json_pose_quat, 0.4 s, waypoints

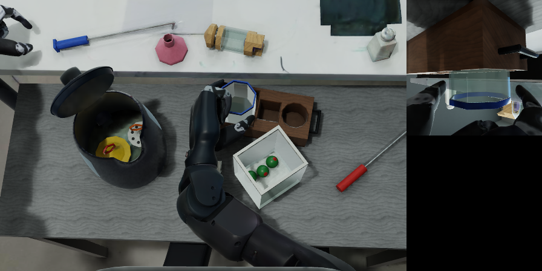R 495 21 -21, 56 -71 -43, 79 62 2, 81, tips -1 84 171, -5 180 178, -10 98 117, -31 99 119, -48 100 120. L 601 416 43, 10 -42 -90, 97 22 0, 36, tips -8 108 159, -6 169 167, 8 110 110, 33 113 109, 41 115 111. Camera 148 -3 849, 31 9 -95, 5 -100 -8
{"right": {"position": [0.495, 0.021, -0.021], "rotation": [0.486, 0.376, 0.756, -0.226], "gripper": 0.081, "thumb": [-0.001, 0.084, 0.171], "index": [-0.005, 0.180, 0.178], "middle": [-0.010, 0.098, 0.117], "ring": [-0.031, 0.099, 0.119], "little": [-0.048, 0.100, 0.120]}, "left": {"position": [0.601, 0.416, 0.043], "rotation": [0.174, 0.608, 0.762, -0.138], "gripper": 0.036, "thumb": [-0.008, 0.108, 0.159], "index": [-0.006, 0.169, 0.167], "middle": [0.008, 0.110, 0.110], "ring": [0.033, 0.113, 0.109], "little": [0.041, 0.115, 0.111]}}

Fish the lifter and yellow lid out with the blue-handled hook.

{"right": {"position": [0.495, 0.021, -0.019], "rotation": [0.487, 0.376, 0.756, -0.224], "gripper": 0.089, "index": [-0.005, 0.181, 0.177]}, "left": {"position": [0.605, 0.362, 0.041], "rotation": [0.176, 0.621, 0.750, -0.143], "gripper": 0.041, "index": [-0.006, 0.168, 0.167]}}
